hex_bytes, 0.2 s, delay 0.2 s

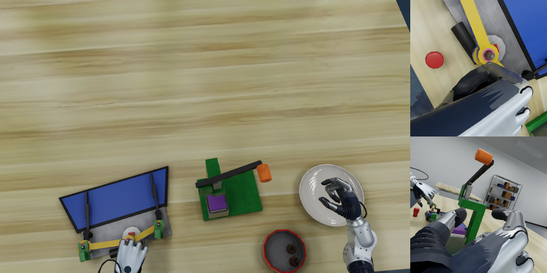R 271 809 231, -95 -27 13, 21 -32 92, 28, tips 12 74 136, 13 115 135, -1 78 86, -15 79 84, -29 84 78. L -200 945 106, -9 96 26, 26 -23 94, 36, tips -7 75 134, -10 125 133, 4 82 83, 18 84 81, 32 88 73. Camera 1030, -2 90 43, 100 2 0

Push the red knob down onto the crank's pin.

800800800800800800AD98008008008008008008008008008008008008008008008646FE8168FE8297B68F1800800800800800800800800800800800800800800800
